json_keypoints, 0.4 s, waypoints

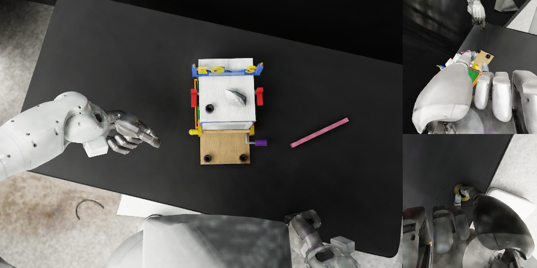R 219 -270 9, 51 -31 -80, -47 -88 4, 9, tips -41 -85 193, -39 -99 192, -24 -78 96, -5 -82 91, 16 -87 80. L 319 186 151, -33 -93 -18, 13 14 -98, 26, tips -45 77 196, -44 111 196, -25 77 99, -5 79 94, 14 83 85. Camera 245 48 1012, 15 4 -99, 24 -97 0
{"right": {"points": [158.5, -232.7, 105.7, 226.2, -257.3, 8.6, 212.3, -283.0, 9.8], "thumb": [-40.7, -85.3, 193.0], "index": [-39.1, -99.1, 192.1], "middle": [-24.2, -77.7, 96.4], "ring": [-4.6, -81.8, 91.2], "little": [16.1, -87.3, 80.4]}, "left": {"points": [359.1, 297.2, 173.0, 322.1, 189.4, 128.6, 316.1, 182.8, 174.2], "thumb": [-44.7, 77.0, 196.3], "index": [-43.8, 111.2, 196.0], "middle": [-25.4, 76.8, 99.3], "ring": [-5.3, 79.3, 94.0], "little": [13.6, 82.9, 84.6]}}

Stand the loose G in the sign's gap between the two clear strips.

{"right": {"points": [163.3, -200.5, 104.4, 222.2, -240.2, 6.6, 202.8, -261.7, 7.9], "index": [-39.2, -99.1, 192.2], "ring": [-4.6, -81.7, 91.3]}, "left": {"points": [359.0, 297.2, 173.1, 322.2, 189.6, 127.8, 316.0, 182.6, 174.9], "thumb": [-44.7, 77.2, 196.2], "index": [-43.6, 110.3, 195.7]}}
